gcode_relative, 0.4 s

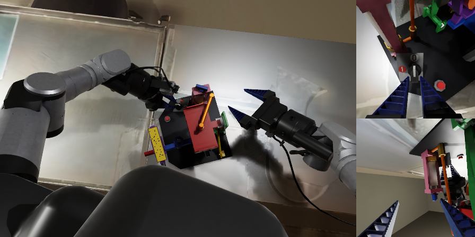R 461 -90 154, 32 79 -52, -92 39 3, 79. L 404 116 44, 5 -71 -71, -100 -8 0, 23. Camera 140 -1 973, 23 9 -97, 35 -94 0

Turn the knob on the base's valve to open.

T1 G91 G1 X0.0 Y0.0 Z0.0 A0.0 B0.0 C0.0 S78.7
T2 G91 G1 X-0.2 Y-0.1 Z-0.4 A0.1 B0.0 C-0.2 S19.2
